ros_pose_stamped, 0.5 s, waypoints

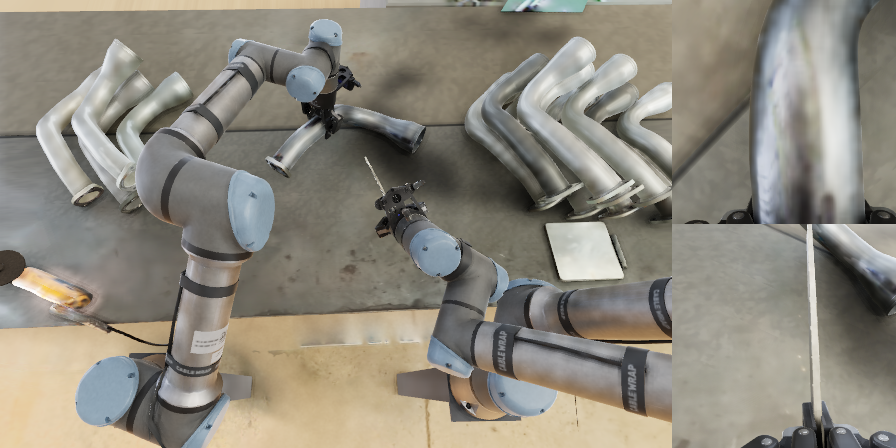R 393 -185 150, 63 6 -78, 40 -88 25, 6. L 700 1 80, -10 6 -99, -67 -74 2, 58. Camera 1 -22 970, 40 -2 -91, -2 -100 2
right_pose: {position: {x: 0.3931, y: -0.1845, z: 0.1502}, orientation: {x: 0.912, y: 0.238, z: 0.330, w: 0.053}}
right_gripper: {position: 0.0062}
left_pose: {position: {x: 0.7004, y: 0.0006, z: 0.0802}, orientation: {x: -0.931, y: 0.360, z: 0.059, w: 0.012}}
left_gripper: {position: 0.0580}

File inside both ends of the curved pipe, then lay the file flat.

right_pose: {position: {x: 0.4449, y: -0.3654, z: 0.1498}, orientation: {x: 0.891, y: 0.347, z: 0.291, w: 0.025}}
right_gripper: {position: 0.0000}
left_pose: {position: {x: 0.6995, y: -0.0249, z: 0.0552}, orientation: {x: -0.884, y: 0.463, z: 0.043, w: -0.046}}
left_gripper: {position: 0.0175}
